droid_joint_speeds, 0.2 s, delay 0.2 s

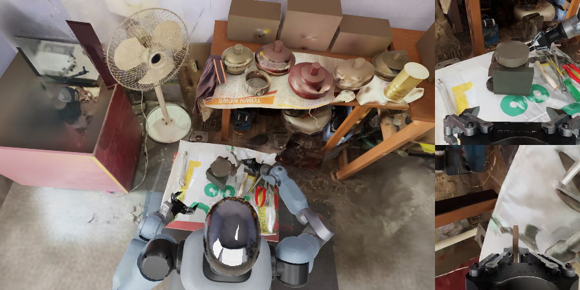R joints -28 57 -18 64 142 -22 21, 626 -111 51, 55 60 -58, -57 -24 -79, 10. L joints 104 -57 -43 -137 -18 34 22, 319 173 213, 65 -45 -61, -57 -82 0, 103. Camera -87 40 1472, 50 1 -87, 5 -100 2

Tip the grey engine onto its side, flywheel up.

[0.02, 0.02, -0.05, -0.08, 0.10, 0.03, -0.02, 1.00, 0.03, 0.10, 0.02, 0.00, -0.09, -0.03, -0.10, 0.00]
